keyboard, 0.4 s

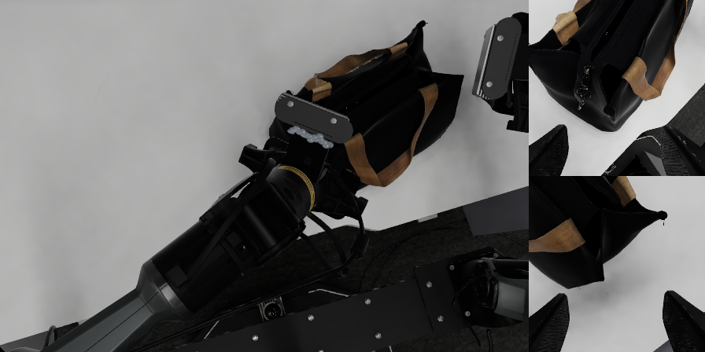R 276 619 245, -26 90 35, 16 -32 93, 61. L 64 630 121, 33 87 37, 88 -13 -46, 62. Camera 868, 0 98 17, 100 0 0

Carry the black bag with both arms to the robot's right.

R> r1 L> r2
